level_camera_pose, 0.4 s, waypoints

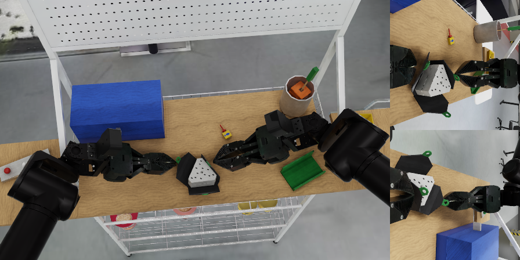R 59 942 369, -86 49 -12, -13 0 99, 0. L -59 963 369, 87 47 14, 16 1 -99, 0. Camera 1100, 0 90 43, 100 0 0
R515735342414549488487500599000 L485741342587547514516501401000

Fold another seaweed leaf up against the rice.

R515735342414549488486500599000 L488743343587548512513500401000
